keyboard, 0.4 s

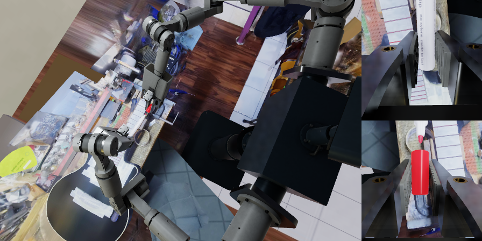R -127 800 191, -27 87 -41, -83 0 55, 15. L -212 794 66, 8 99 12, 83 0 -56, 15. Base. Camera 1014, 0 99 17, 100 0 0

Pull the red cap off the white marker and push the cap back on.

R> d6 w9 x15 L> x15
